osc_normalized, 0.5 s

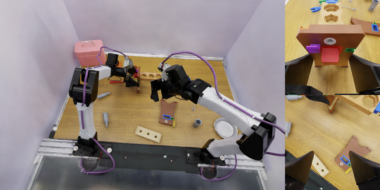R 259 -35 201, 53 50 -69, 54 -82 -18, 86. L 422 86 110, 1 -98 -18, -100 -1 1, 82. Camera -171 36 843, 54 2 -84, 6 -100 2

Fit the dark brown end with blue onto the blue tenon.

[-0.179, -0.045, -0.324, -0.113, 0.109, -0.315, -0.99, 0.000, 0.000, 0.000, 0.000, 0.000, 0.000, 0.07]
